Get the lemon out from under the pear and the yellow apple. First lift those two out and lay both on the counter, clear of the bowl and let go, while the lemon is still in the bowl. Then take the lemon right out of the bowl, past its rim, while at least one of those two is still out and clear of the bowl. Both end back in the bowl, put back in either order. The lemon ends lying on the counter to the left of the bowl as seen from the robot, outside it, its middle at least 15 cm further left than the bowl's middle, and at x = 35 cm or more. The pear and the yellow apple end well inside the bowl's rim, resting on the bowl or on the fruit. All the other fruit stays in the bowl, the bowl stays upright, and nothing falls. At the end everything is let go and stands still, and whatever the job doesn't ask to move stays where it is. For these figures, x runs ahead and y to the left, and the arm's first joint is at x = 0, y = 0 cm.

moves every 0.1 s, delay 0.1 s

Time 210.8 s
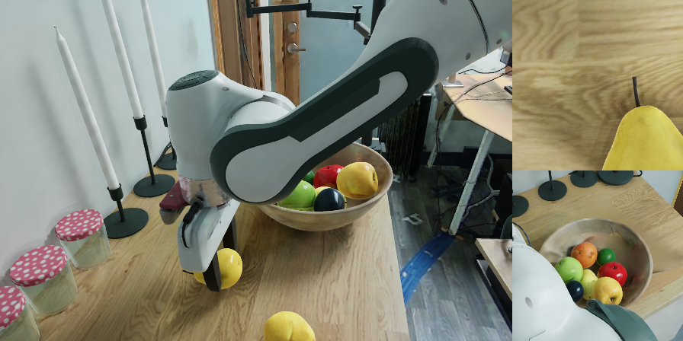C530 R471613363500600501525499597071e586514348

R513457512499497500500
R520457518499495500500
R526463524499495500500
R527471523500495500500
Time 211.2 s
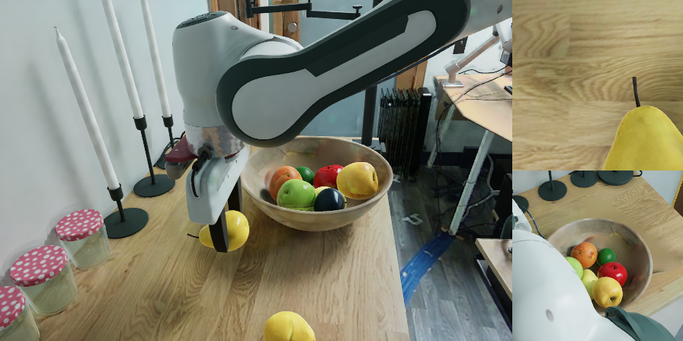C530 R478595370499600501520500598071e594509348

R524482521500496500500
R522486520499497500500
R522488520499497499500
R523489520499496500500
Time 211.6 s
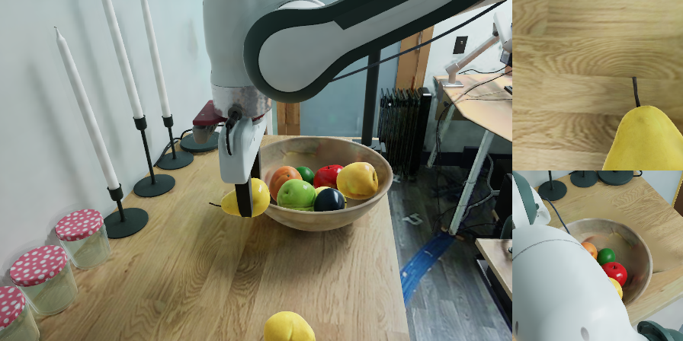C530 R488589379500600500515500599071e602504349

R523490520500496500500
R523491521500497500500
R523493522500497500500
R524495522499497500500
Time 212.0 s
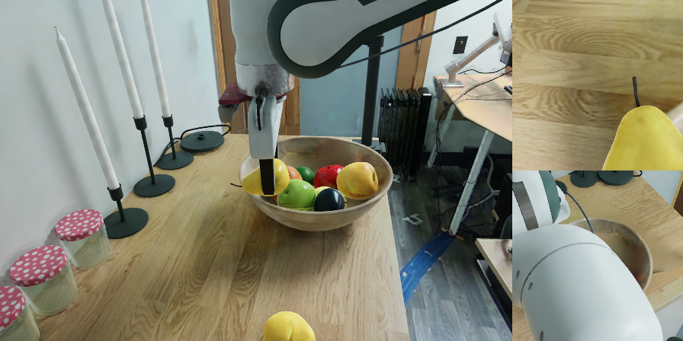C530 R497585389500600501510499600071e609501350

R524496522499496500500
R523496521499496500500
R523498521500497500500
R524499521500497501500
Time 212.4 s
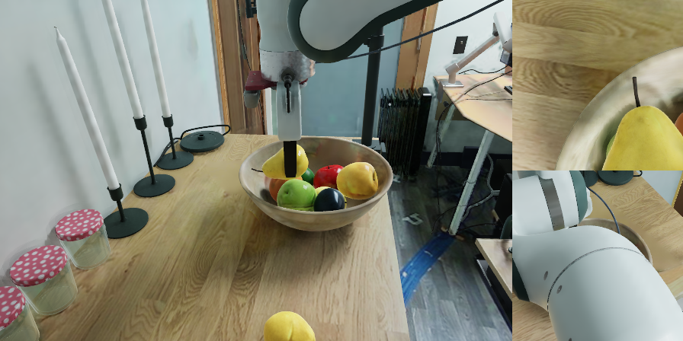C530 R507584398500600500505500600071e614499350

R524502522500497501500
R524504523499497500500
R522508521499497500500
R519510519500497501500
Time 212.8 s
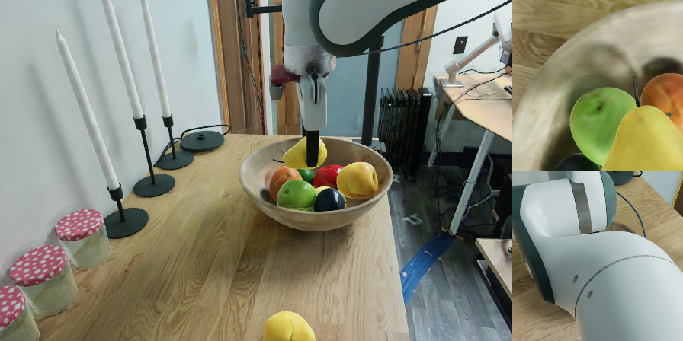C530 R516585408501600500501500600071e619498350

R512507511
R507506506
R505506505
R505511505
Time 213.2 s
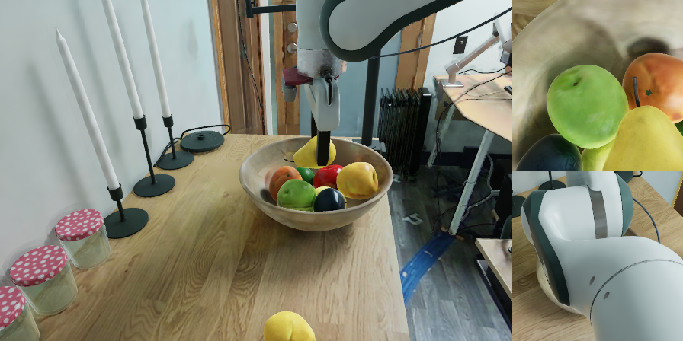C530 R520588412500600501500499600071e620497351

R504514505500499500500
R500513501
R499511501
R499508501
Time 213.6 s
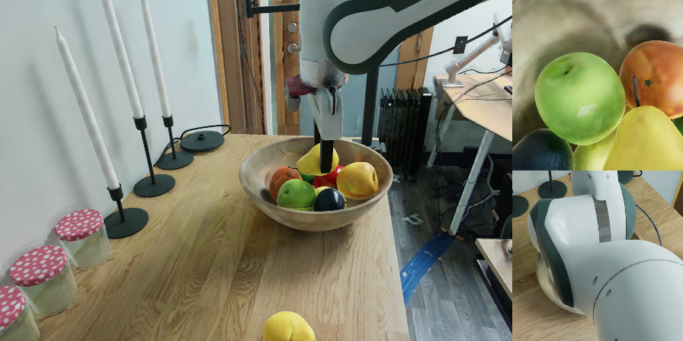C530 R521594413500600501499499600071e620497351

R499504501
R499505501
R499506501
R499508501
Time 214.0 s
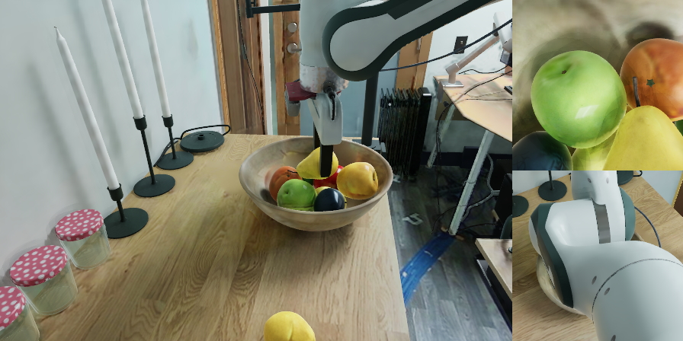C530 R521596413500600501499499600071e619498352

R499508501
R499504501499500500514
R499501501499500500509
R499499501499500500506
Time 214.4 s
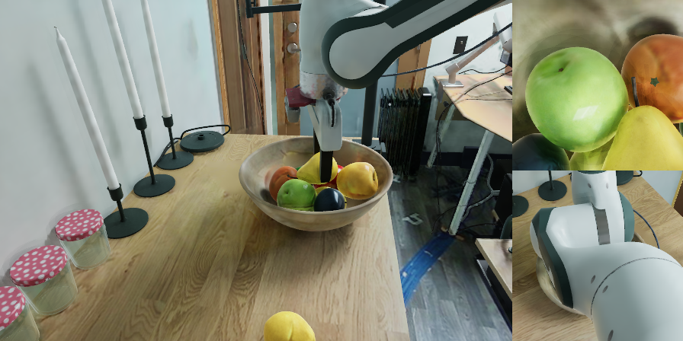C530 R521598413500600501499499600078e618498352

hold
hold
hold
hold
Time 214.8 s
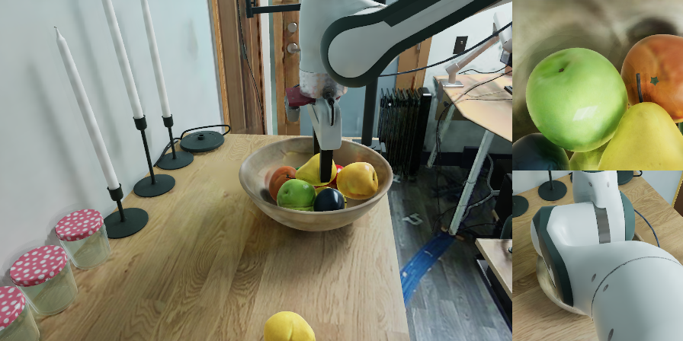C530 R521598413500600500499500600079e618498352

hold
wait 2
R500490500
R500479500
R502459498
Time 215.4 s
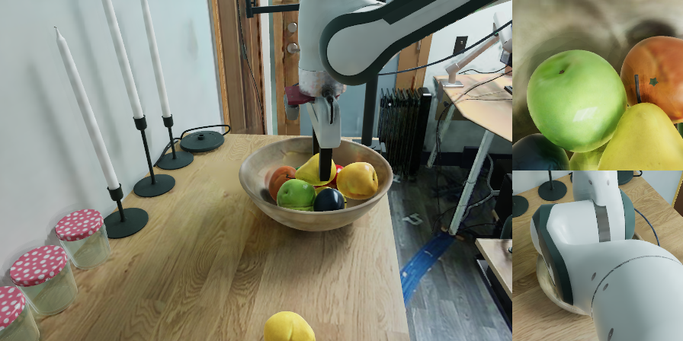C530 R521594413500600500499500600079e619498351

R504447497
R512445492
R519450488
R519465488
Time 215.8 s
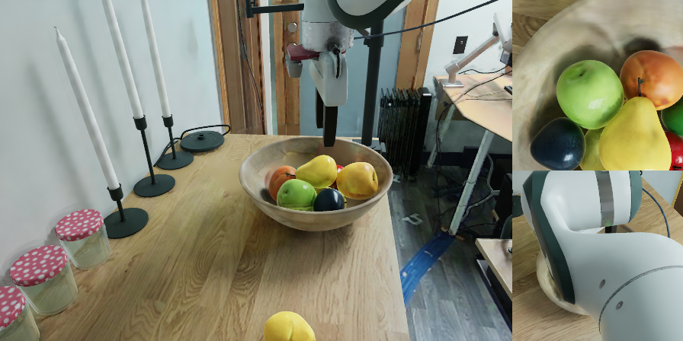C530 R525573411500600499499501600079e625496349

R515475490
R507491496
R502499499
hold
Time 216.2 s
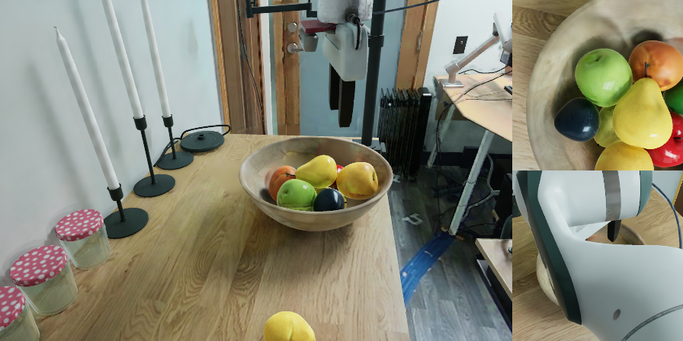C530 R528566408500600499499501600079e630495346

hold
hold
hold
hold
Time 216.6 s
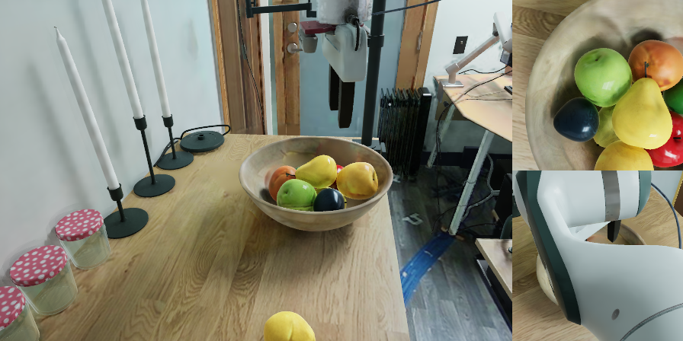C530 R528566408500600500499500600079e630495346

hold
hold
hold
hold
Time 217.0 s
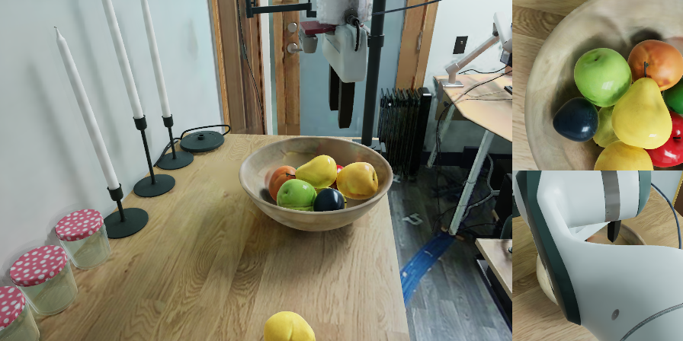C530 R528566408500600500499500600079e630495346

hold
hold
hold
hold
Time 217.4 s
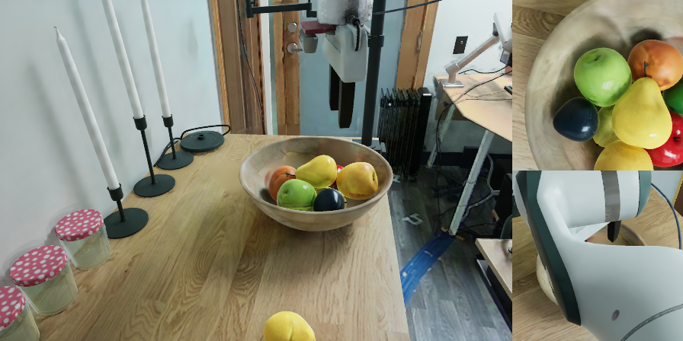C530 R528566408500600500499500600079e630495346

hold
hold
hold
hold
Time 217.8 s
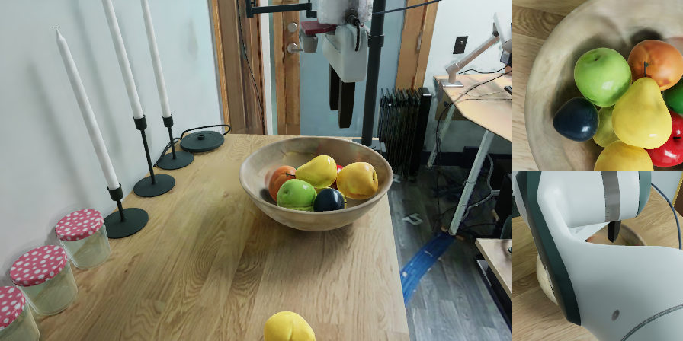C530 R528566408500600500499500600079e630495346

done
